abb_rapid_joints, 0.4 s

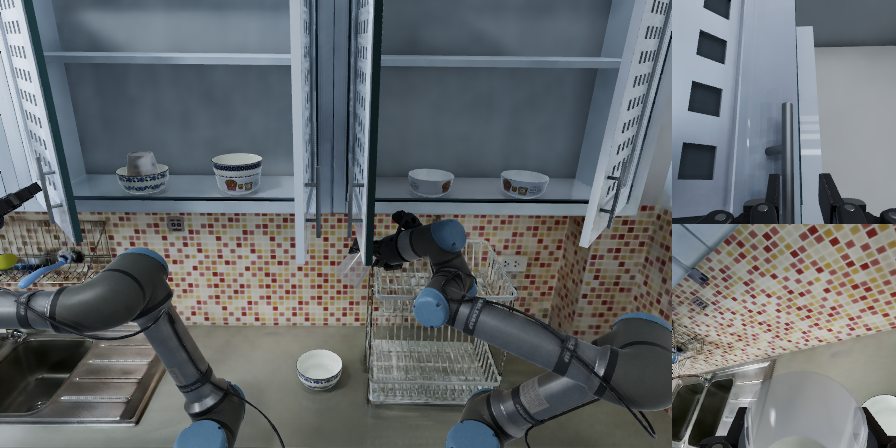R joints -31 -50 -121 -38 78 55, 364 -67 509, 64 60 -48, 20 -73 -65, 69. L joints -3 -113 -70 -25 -86 2, 171 657 757, 1 -88 47, -100 -1 0, 28. Camera -774 10 1057, 93 -1 -37, -1 -100 0
T_ROB_R: MoveAbsJ [-30.8,-50.1,-121.5,-38.1,78.3,55.3], vmax, fine, tool0;
T_ROB_R: g_MoveTo 69.1;
T_ROB_L: MoveAbsJ [-3.1,-112.6,-69.7,-24.6,-85.6,1.7], vmax, fine, tool0;
T_ROB_L: g_MoveTo 28.4;

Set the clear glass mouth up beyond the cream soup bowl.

T_ROB_R: MoveAbsJ [-24.3,-51.5,-128.2,-33.1,82.7,61.9], vmax, fine, tool0;
T_ROB_R: g_MoveTo 29.1;
T_ROB_L: g_MoveTo 28.1;
